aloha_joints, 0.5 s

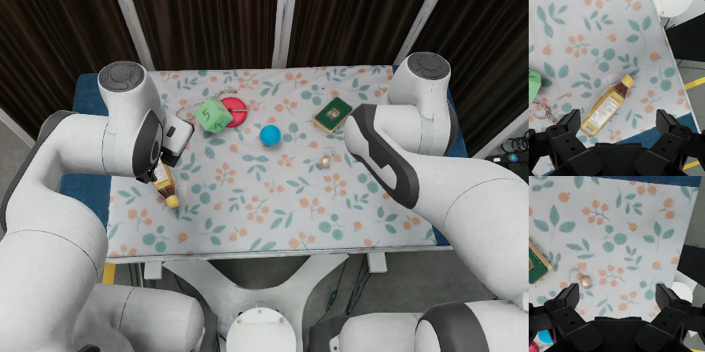R joints 5 -17 -1 -146 -1 129 34, 425 -221 230, 0 -1 -100, -96 -28 1, 85. L joints -1 -35 4 -158 4 123 63, 345 275 251, 1 2 -100, -95 30 0, 85. Camera -30 22 1121, 38 2 -92, 9 -100 2
[-0.011, -0.610, 0.077, -2.749, 0.078, 2.148, 1.097, 1.00, 0.090, -0.292, -0.018, -2.541, -0.017, 2.245, 0.588, 1.00]

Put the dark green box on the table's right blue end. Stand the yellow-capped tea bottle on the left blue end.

[-0.035, -0.486, 0.158, -2.795, 0.151, 2.342, 1.353, 1.00, 0.124, 0.039, -0.016, -2.316, -0.003, 2.344, 0.391, 1.00]
